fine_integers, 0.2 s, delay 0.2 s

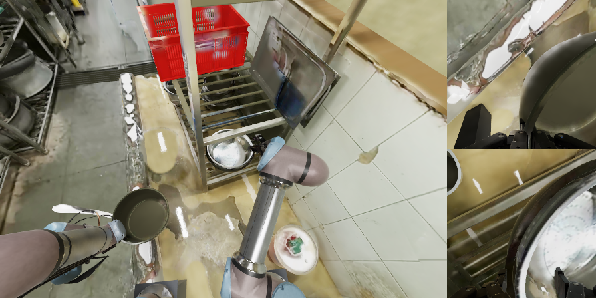R 779 -326 338, 38 24 -89, 13 94 31, 61. L 258 419 459, 1 -39 -92, 87 -46 20, 4. Camera 133 -9 1432, 53 -8 -85, -8 -100 4
77868,-32640,33818,2731,27299,4043,6083,25825,41867,45950,24017,13938,-2756,446

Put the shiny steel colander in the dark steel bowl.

77700,-32759,33960,2062,27334,3864,6226,25823,41871,45959,24017,13937,-2742,1
